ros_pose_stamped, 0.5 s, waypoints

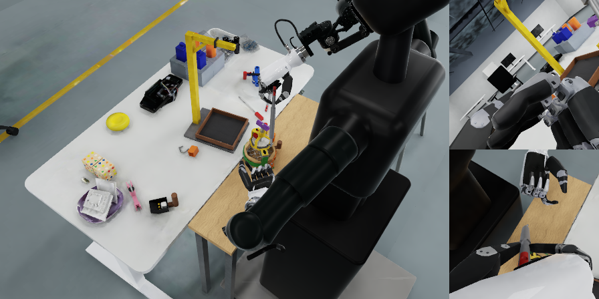R 271 32 319, -39 46 -80, 81 58 -6, 9, tips -15 129 190, -17 167 199, -26 128 150, -48 134 143, -69 139 137. L 261 187 182, 97 -22 7, -11 -70 -70, 25, tips 57 132 191, 60 181 201, 60 135 146, 80 139 136, 101 145 128. Camera -145 775 1143, 40 -48 -78, -77 -64 0
right_pose: {position: {x: 0.2711, y: 0.0324, z: 0.3194}, orientation: {x: -0.443, y: -0.838, z: -0.121, w: 0.294}}
right_gripper: {position: 0.0094}
right_thumb: {thumb_x: -0.0146, thumb_y: 0.1287, thumb_z: 0.1895}
right_index: {index_x: -0.0165, index_y: 0.1667, index_z: 0.1991}
right_middle: {middle_x: -0.0263, middle_y: 0.1275, middle_z: 0.1497}
right_ring: {ring_x: -0.0477, ring_y: 0.1339, ring_z: 0.1435}
right_little: {little_x: -0.0688, little_y: 0.1393, little_z: 0.1373}
left_pose: {position: {x: 0.2610, y: 0.1872, z: 0.1816}, orientation: {x: -0.598, y: 0.328, z: -0.704, w: 0.199}}
left_gripper: {position: 0.0254}
left_thumb: {thumb_x: 0.0574, thumb_y: 0.1325, thumb_z: 0.1915}
left_index: {index_x: 0.0601, index_y: 0.1807, index_z: 0.2010}
left_middle: {middle_x: 0.0598, middle_y: 0.1354, middle_z: 0.1461}
left_ring: {ring_x: 0.0797, ring_y: 0.1393, ring_z: 0.1362}
left_little: {little_x: 0.1006, little_y: 0.1446, little_z: 0.1283}

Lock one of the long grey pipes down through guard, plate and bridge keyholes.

right_pose: {position: {x: 0.2503, y: 0.0322, z: 0.2975}, orientation: {x: -0.199, y: -0.953, z: -0.057, w: 0.220}}
right_gripper: {position: 0.0000}
right_thumb: {thumb_x: -0.0146, thumb_y: 0.1284, thumb_z: 0.1896}
right_index: {index_x: -0.0165, index_y: 0.1668, index_z: 0.1991}
left_pose: {position: {x: 0.2611, y: 0.1872, z: 0.1818}, orientation: {x: -0.598, y: 0.328, z: -0.704, w: 0.200}}
left_gripper: {position: 0.0299}
left_thumb: {thumb_x: 0.0574, thumb_y: 0.1326, thumb_z: 0.1914}
left_index: {index_x: 0.0601, index_y: 0.1802, index_z: 0.2009}
